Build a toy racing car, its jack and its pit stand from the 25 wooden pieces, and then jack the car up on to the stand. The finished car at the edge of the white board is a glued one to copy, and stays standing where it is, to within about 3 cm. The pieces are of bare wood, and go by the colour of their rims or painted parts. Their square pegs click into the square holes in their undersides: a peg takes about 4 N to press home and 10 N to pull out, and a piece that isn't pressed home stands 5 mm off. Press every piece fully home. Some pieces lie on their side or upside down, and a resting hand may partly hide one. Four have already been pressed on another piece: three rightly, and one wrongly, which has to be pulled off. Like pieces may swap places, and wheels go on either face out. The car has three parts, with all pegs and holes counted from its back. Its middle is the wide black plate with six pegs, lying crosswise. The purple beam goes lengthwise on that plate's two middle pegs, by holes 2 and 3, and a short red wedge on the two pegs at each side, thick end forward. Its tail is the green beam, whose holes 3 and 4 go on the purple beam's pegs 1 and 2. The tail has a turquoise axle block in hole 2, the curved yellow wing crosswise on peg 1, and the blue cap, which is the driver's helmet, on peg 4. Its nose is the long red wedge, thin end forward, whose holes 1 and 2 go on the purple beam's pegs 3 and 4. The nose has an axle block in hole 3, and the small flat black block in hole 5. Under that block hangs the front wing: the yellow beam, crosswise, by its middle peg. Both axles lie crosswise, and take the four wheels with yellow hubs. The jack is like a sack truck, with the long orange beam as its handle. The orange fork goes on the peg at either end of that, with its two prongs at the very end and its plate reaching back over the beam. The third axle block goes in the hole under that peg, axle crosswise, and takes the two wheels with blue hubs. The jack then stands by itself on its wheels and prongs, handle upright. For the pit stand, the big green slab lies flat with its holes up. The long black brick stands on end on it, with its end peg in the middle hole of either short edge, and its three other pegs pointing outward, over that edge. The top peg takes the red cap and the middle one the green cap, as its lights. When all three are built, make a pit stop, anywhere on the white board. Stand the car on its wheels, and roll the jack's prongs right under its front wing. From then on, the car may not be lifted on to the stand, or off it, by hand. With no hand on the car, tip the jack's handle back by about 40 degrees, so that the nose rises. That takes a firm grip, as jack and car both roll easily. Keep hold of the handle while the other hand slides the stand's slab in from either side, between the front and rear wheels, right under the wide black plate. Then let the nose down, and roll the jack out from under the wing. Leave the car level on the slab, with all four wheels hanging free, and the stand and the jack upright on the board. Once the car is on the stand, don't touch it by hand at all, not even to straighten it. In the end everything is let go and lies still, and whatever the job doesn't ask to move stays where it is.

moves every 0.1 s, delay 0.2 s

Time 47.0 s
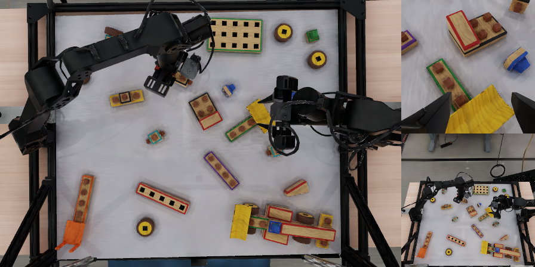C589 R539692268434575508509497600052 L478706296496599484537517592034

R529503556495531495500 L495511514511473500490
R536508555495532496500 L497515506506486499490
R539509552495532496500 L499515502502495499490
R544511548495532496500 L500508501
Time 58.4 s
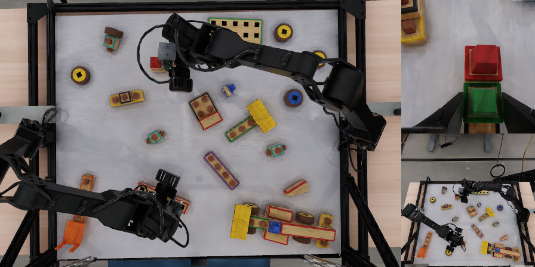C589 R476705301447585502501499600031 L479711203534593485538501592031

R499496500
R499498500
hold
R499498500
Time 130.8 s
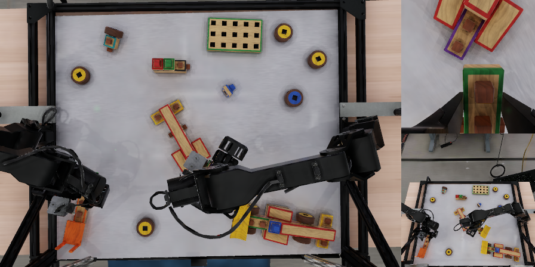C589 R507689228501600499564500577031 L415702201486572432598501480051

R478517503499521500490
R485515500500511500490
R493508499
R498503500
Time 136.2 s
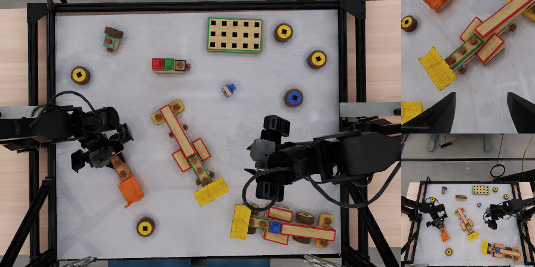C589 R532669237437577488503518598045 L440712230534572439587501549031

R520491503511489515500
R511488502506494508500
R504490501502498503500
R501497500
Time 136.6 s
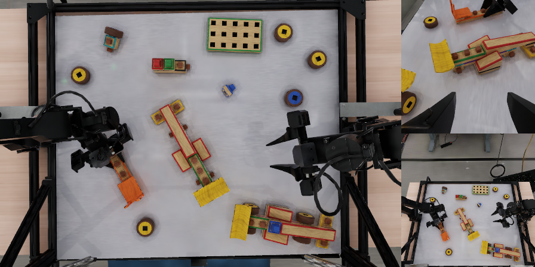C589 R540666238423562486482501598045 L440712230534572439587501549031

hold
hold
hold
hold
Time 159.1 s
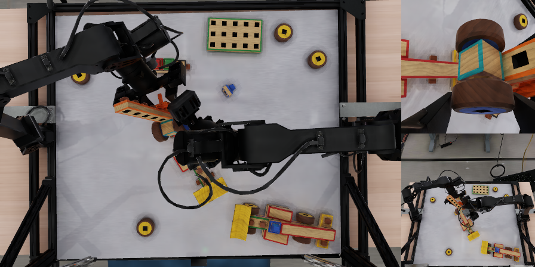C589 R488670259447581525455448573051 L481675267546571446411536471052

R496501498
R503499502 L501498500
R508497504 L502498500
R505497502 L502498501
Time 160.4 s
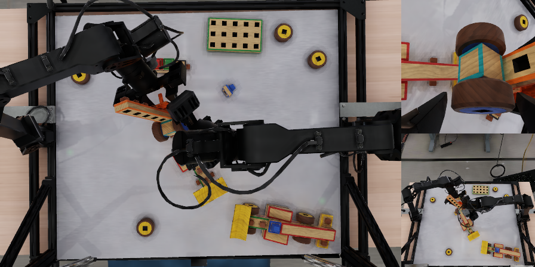C589 R489669258447581525455448573061 L481675266546570446411536471052

R518474494
R526470509497498503500
R532469524496495505500
R535484539495492505500
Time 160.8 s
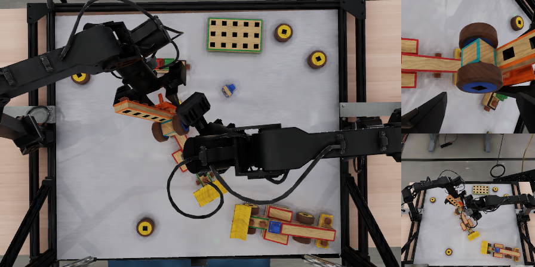C589 R497659257445580524456448573061 L481675266546570446411536471052

R535499546495490504500
R531521547493490502490 L497495496500501501490
R527533543492489501490 L494489491500502502490
R523545536489489500493 L483498476501504506490
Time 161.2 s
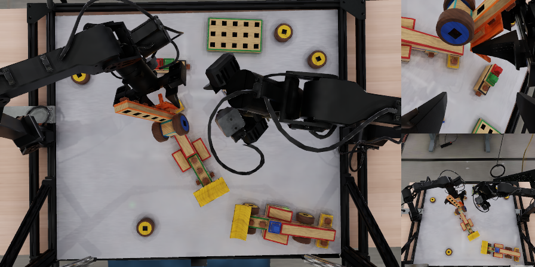C589 R510657276439579509450453573058 L481674266546570446411536472052

R521550530487490500500 L473511464501506510490
R520555525483491501500 L465524460501507512490
R519558519480492502500 L462528462502508511490
R518560512476494506500 L460531466502508511490
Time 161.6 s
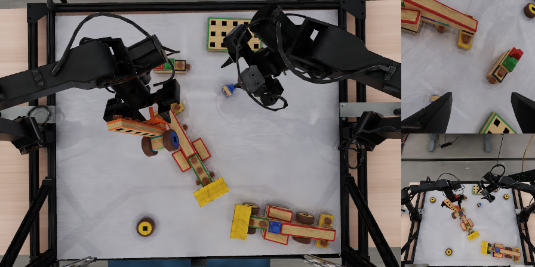C589 R519676288439578485441467574052 L471676253533575443406526479052

R518560506473496508500 L459532468503507511490
R513553498473498508500 L457534471503507510490
R508546492476500508500 L455535475504507510490
R500530489485500506500 L457536479504507509490
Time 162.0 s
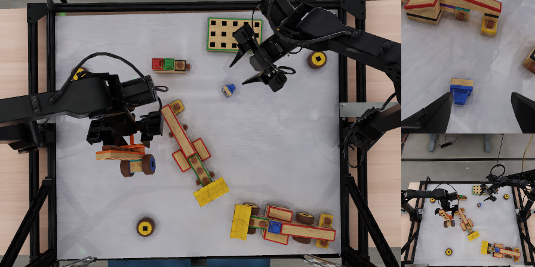C589 R526698290434561457439490579052 L455689240516581444401512489052

R495518490491501503500 L458538483504507508490
R495506495 L469535489502504506490
R499503498 L479533493502503504490
L491524498
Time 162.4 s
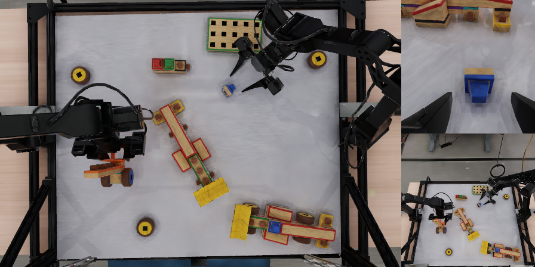C589 R525707286430550449441499581052 L440703232502584446400501499052

L496517499
L500508500
L499504500
hold
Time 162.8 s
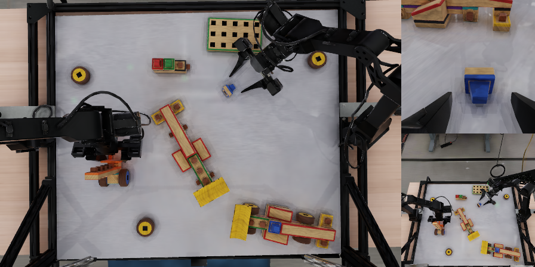C589 R525707286430550449441500581052 L438710232500585447400500500052

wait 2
R492505494
R483510488
R481512487
R483510490
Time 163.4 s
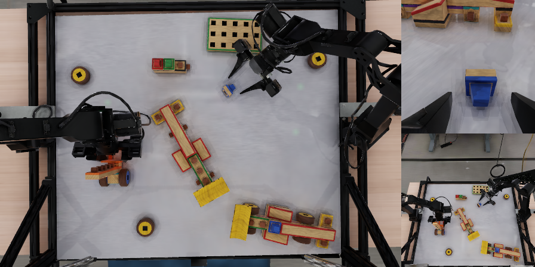C589 R522709284430550449440499580052 L438710232500585447400500500052

R491506495500500500460
R497502498500499500460
R500500500500500500461
R500500500501500500470
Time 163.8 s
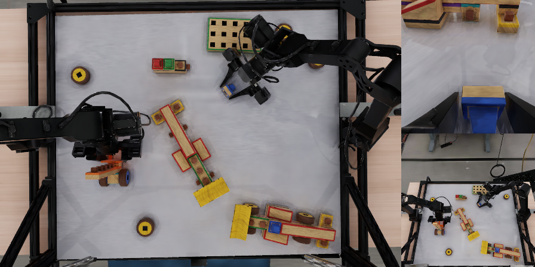C589 R518711281431551449440500580031 L438710232500585447400500500052

R500500500500500500470
R500500500500500500470
hold
hold
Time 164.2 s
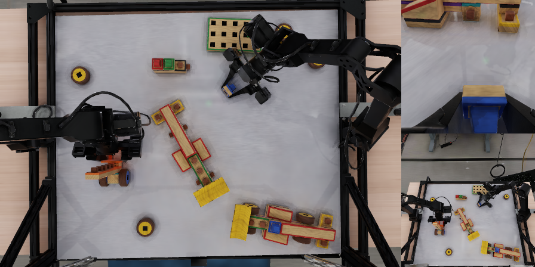C589 R518711281431551449440499580031 L438710232500585447400500500052

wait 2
R498489500501499499490 L500500500500500500515
R496479499502499499490 L500500500500500500515
R479470490514492493490 L500492505500500500514
R465469480525484486490 L500485509
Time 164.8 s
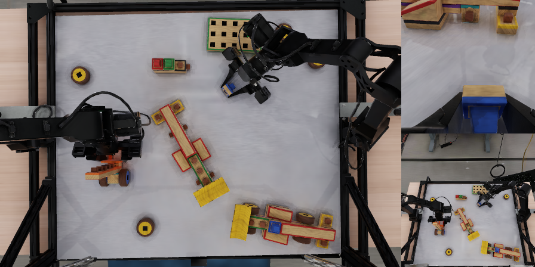C589 R518708281432552449440500580031 L438710232500585447400500500063

R462473469535478483490 L501478513
R467481462538475484490 L501475515
R474486459539473486490 L501469510
R480487458539471487490 L500465504
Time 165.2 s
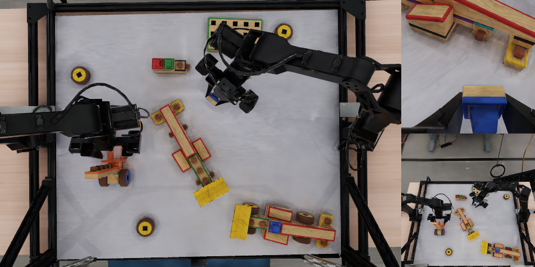C589 R505699270459583462418484554031 L438703237500585447400500500066

R486487458539471489490 L500471500
R488488459539470491490 L500479499
R491490458539470493490 L500490499
R492491457539469495490 L499497499
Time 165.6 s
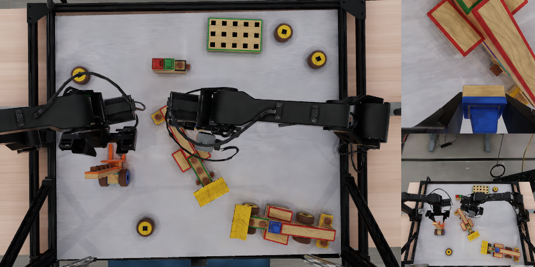C589 R499694255481598500402481503031 L438691237500585447400500500066

R493498459534472497490
R493505461531475498490
R496512475519485499490
R498515487510493500490
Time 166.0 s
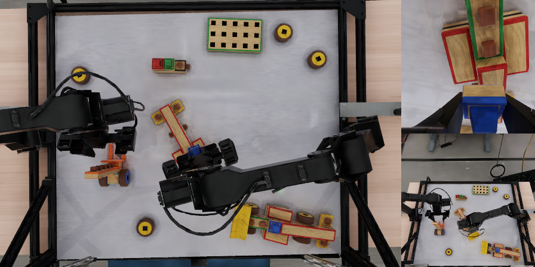C589 R496693239477590538410496456031 L438690237500585447400500500066

R499510498503498500490
R500504499
hold
hold
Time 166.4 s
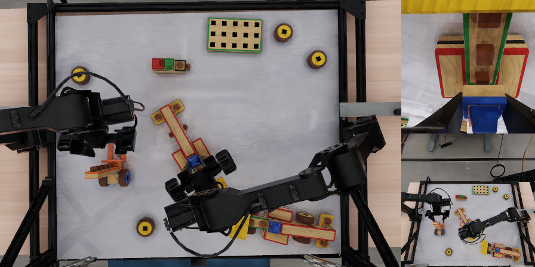C589 R496697236474586544413500450031 L438691237500585447400500500066

hold
R499503500499500500490
R499506500498500499490
R499506500
R500505499
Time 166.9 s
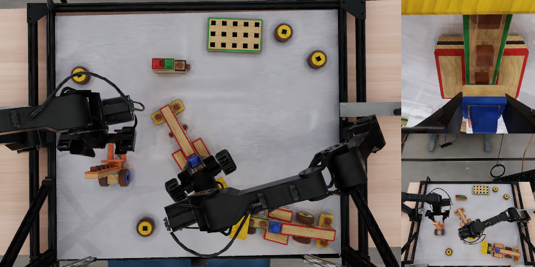C589 R496698236475587543413499450031 L438690237500585447400500500066

R500504500
R500504500
R500504500
R500504500
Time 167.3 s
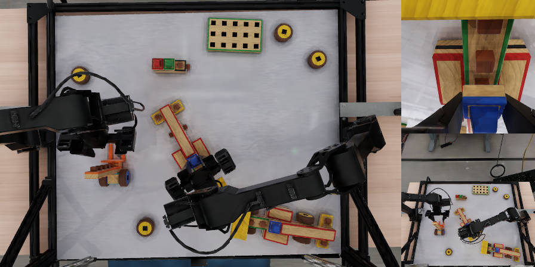C589 R496700236475587543413500450031 L438690237500585447400500500066

R500506500
R500509500
R501511499
R502513499
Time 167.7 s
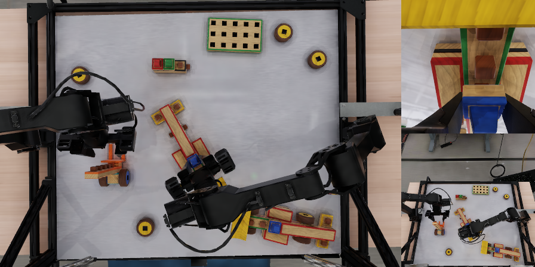C589 R496701236475587543413499450031 L438690237500585447400500500066

R501509500
R501507500
R501502500
R500497500
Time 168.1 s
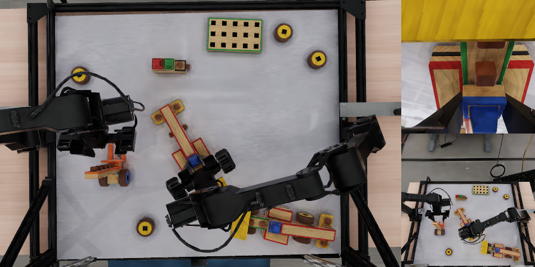C589 R496702236473586543413498450031 L438690237500585447400500500066

hold
hold
hold
hold
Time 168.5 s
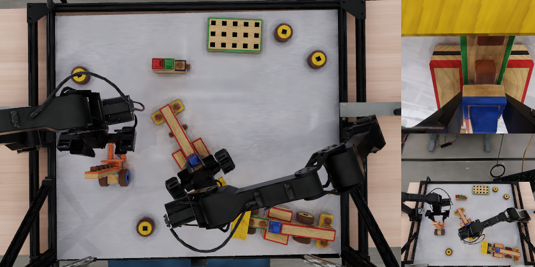C589 R496702236475587543413500450031 L438690237500585447400500500066

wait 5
R500500500500500500514
R500500499500500500512
R500498500500500500511
R500495500
R500494501
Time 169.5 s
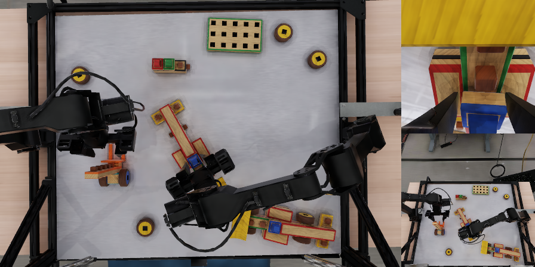C589 R496703236476587542413500450041 L438690237500585447400500500066

R500495500
R500496500
R500497500
hold
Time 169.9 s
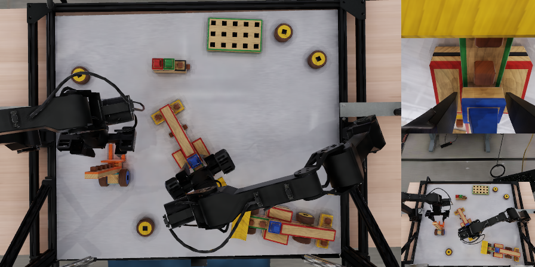C589 R496701236476587542413500450042 L438690237500585447400500500066

hold
hold
hold
hold
hold
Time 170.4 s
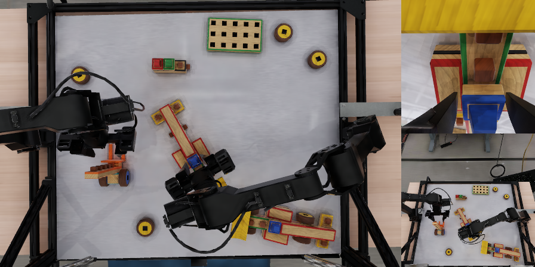C589 R496701236475587543413500450042 L438690237500585447400500500066

hold
R500498500
R500495500
R500496500500500500460
R500499500500500500460
R500501500500500500470
R500501500500500500470
R501501501500500500470
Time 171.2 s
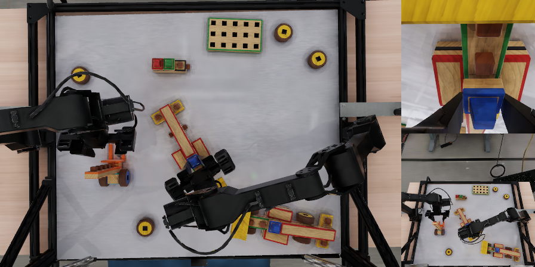C589 R496700236475587543413500450031 L438690237500585447400500500066

R500502500
R500503500
R500505500
R500506500
R501509499
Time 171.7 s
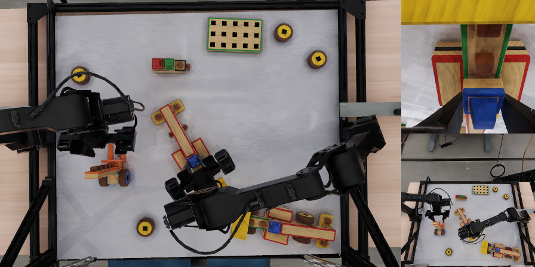C589 R496700236474587543413499450031 L438690237500585447400500500066

R502512500
R502511500
R502509500
R501504500
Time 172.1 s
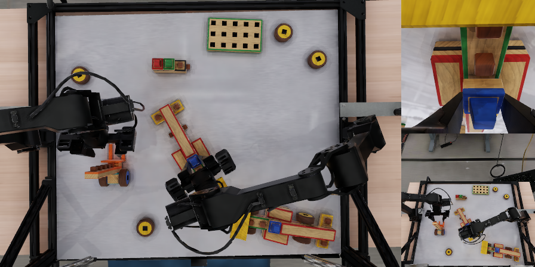C589 R496700236472586543414498450031 L438690237500585447400500500066

R500499501
hold
R500502500
R500503500
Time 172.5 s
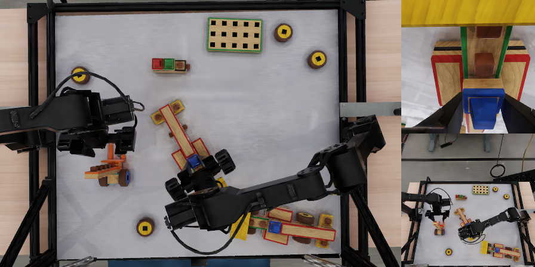C589 R496700236474586543413499450031 L438690237500585447400500500066

R500502500
R501503500
R501503500
R501503500
R500503500
R500503500
hold
R500502500
R500503500
R500503500
R501505500
R501508500
R502509500498500498490
R502511500496500497490
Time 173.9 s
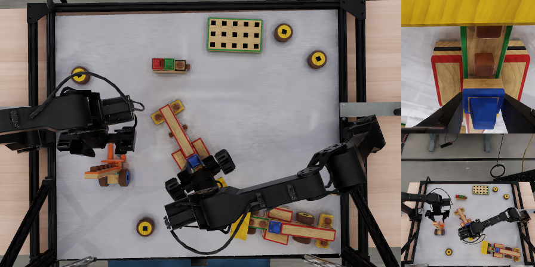C589 R496700236473586543413498450031 L438690237500585447400500500066

R502510500501500499490
R503508500506500502490
R502506500504500500490
R502506500498500497490
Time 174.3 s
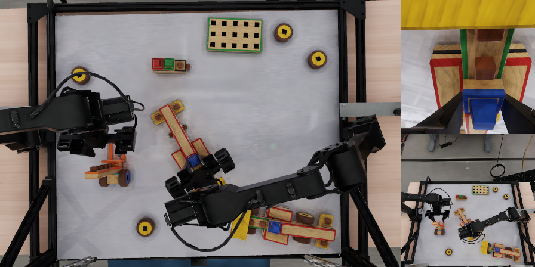C589 R495701236472585545414498450031 L438690237500585447400500500066

R501505499497500497490
R502505499
R502504499
R502505500
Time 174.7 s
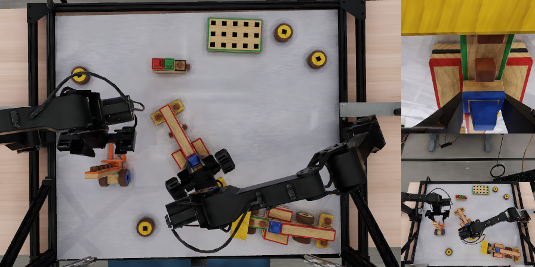C589 R495701236473586544414498450031 L438690237500585447400500500066

R502505500
R502505499
R502505499
R502505499
R502505499
R502505500
R502505499
R502505500
R502505499
R501500499499500499515
R500494500499500499515
R502488496499500499513 L502494501503503499513
R504481492 L506487502506506497513
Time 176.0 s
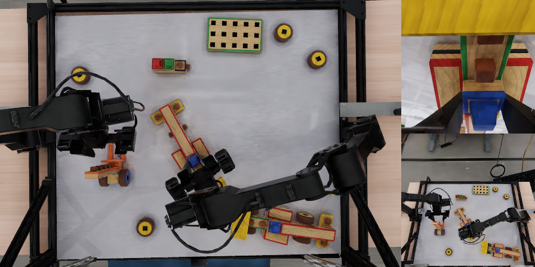C589 R496702236475587542413499450043 L438690237500585447400500500066

R507476489 L515490504513516492508
R508472487499501501500 L522498506520524488500
R515463489491510509500 L533506505525529484500
R521457491483519517500 L539510503528530483500
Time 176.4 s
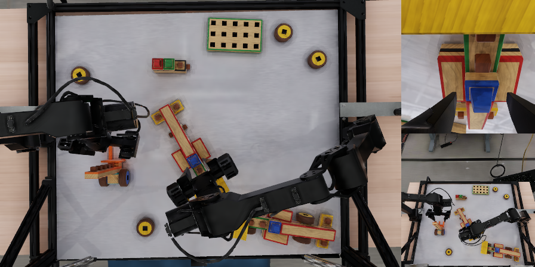C589 R498693232475587542413500450044 L443687239499593462402508520078

R526460494476526521500 L545511497529530482500
R529465497473529522500 L548511494529530481500
R532472499470529521500 L550510486528528480500
R534476501469529520500 L551510480527527480500
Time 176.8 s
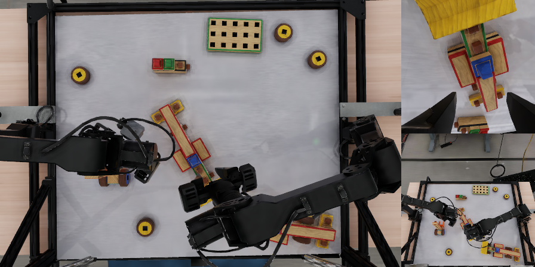C589 R508678229464589527407467486044 L460691238514599499423512562078

R535482501467528518500 L544512480522521483500
R537486501466527517500 L536515483518516486500
R538491501465526515500 L523515492511509492500
R538494500463524514500 L513515497505504497500
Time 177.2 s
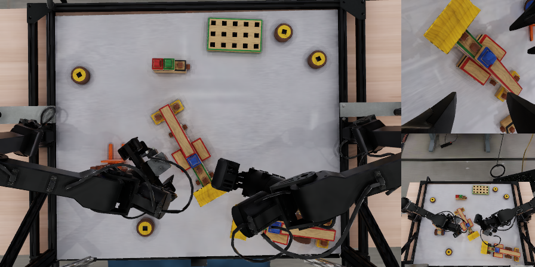C589 R521670229448585506423451541044 L478697231540589521448503585078

R537498499462522512500 L506508501
R537501498461521511500 L501504500
R532500498465517509500
R527498498469513507500
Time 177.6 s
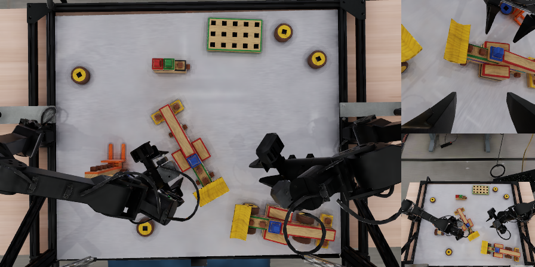C589 R534669229435575488448469580044 L481700230543587523451501587078

R518491499480508504500
R511488500488505502500
R504490500495502501500
R501496500
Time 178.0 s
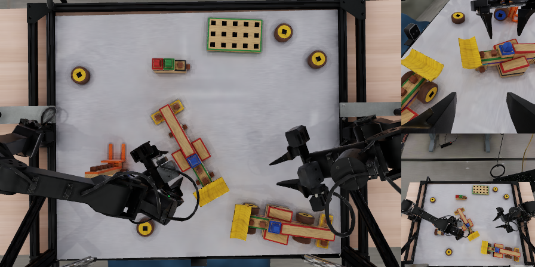C589 R543666228426563475467499594044 L481700230543587523451501587078

hold
hold
hold
L504506502
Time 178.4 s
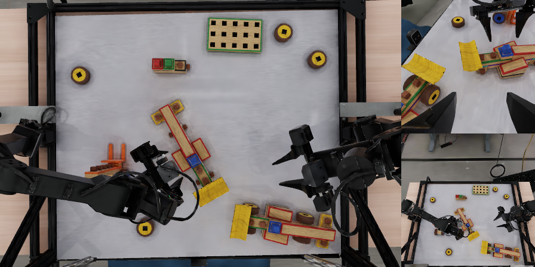C589 R543665228426562474467500594044 L481700230543587523451501587078

L507512503
L510520505
L512523505
L509519505
L506513504
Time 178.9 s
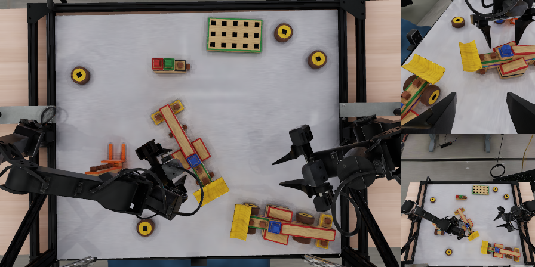C589 R543665228426562474467500594044 L485707232543587524451501587078

L503506502500500500460
L501502500500500500460
L501500499500500499460
L500499500500500499460
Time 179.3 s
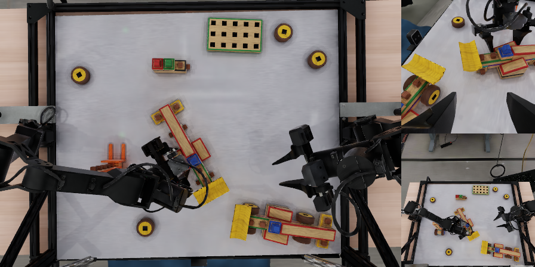C589 R543665228426562474467500594044 L486711233543587524451500587063

L500500500500500500460
L500500500500500500460
hold
hold
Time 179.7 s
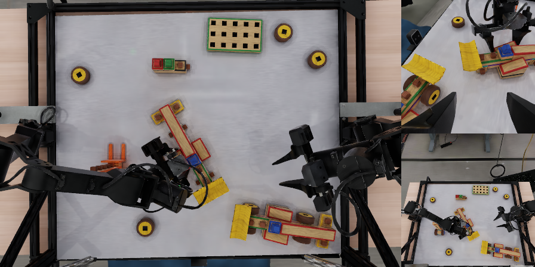C589 R543665228426562474467500594044 L486711233544587524451500587063

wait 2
R499496507500503499527 L501490501
R497490515499507498528 L502480501501501500490
R497497534499517496517 L507467506508507504490
R497507548499524494500 L512459513514512506490
R501517558498529492500 L514460521520516510490
